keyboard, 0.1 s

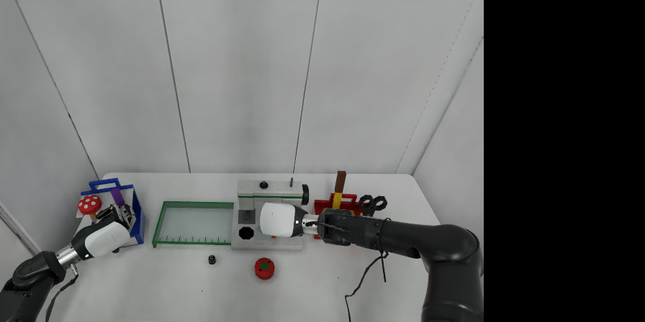R 89 754 525, 1 97 26, -100 0 2, 31, tips -60 126 174, -54 180 166, -41 122 106, -59 127 97, -85 124 93. L -349 653 520, -19 9 98, 98 -1 19, 36, tips -5 124 186, -6 180 181, 5 124 115, 24 130 113, 45 130 116. Camera 828, -1 67 74, 100 1 0

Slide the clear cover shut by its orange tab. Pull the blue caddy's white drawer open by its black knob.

R> z5 L> a2 f13 s7 k2 z7
